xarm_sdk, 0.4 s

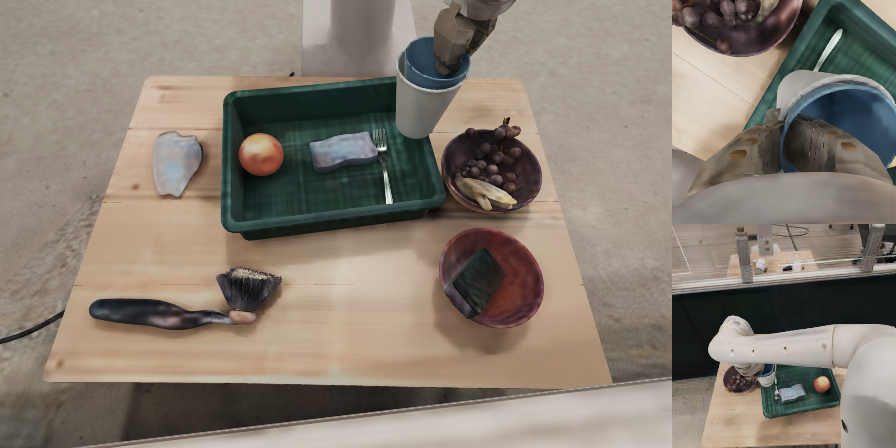R 539 64 194, 11 -14 -98, 60 -78 18, 12. Camera 947 -101 549, -44 1 -90, 3 100 0
arm.set_servo_cartesian([539.5, 64.0, 194.4, 169.7, -0.3, 37.4])
arm.set_gripper_position(53)

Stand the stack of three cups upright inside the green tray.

arm.set_servo_cartesian([572.9, 11.3, 190.2, 170.0, 0.0, 35.2])
arm.set_gripper_position(36)
